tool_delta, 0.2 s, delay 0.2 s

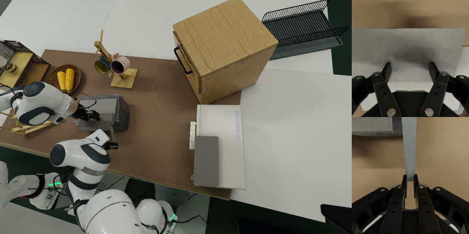R -448 800 155, 1 96 27, 100 0 -4, 14. L -583 784 299, 1 100 0, -100 1 3, 71. Camera 921, -14 93 34, 99 15 0

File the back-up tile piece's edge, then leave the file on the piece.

R491506496500496499486 L501501503499500500499
